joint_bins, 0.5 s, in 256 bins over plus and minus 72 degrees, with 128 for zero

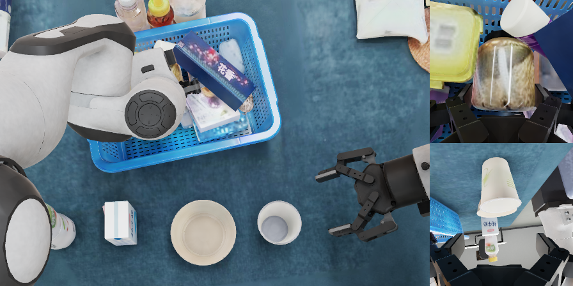R joints 12 2 -32 -154 54 105 -15, 308 -175 156, -12 87 -48, -99 -7 13, 85. L joints 11 33 -21 -123 99 168 -158, 577 84 45, 47 -2 -88, 19 -97 12, 70. Camera 161 22 1031, 29 -2 -96, -8 -100 0

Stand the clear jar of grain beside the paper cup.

135 137 137 142 140 116 170 255 134 125 122 124 127 126 130 150
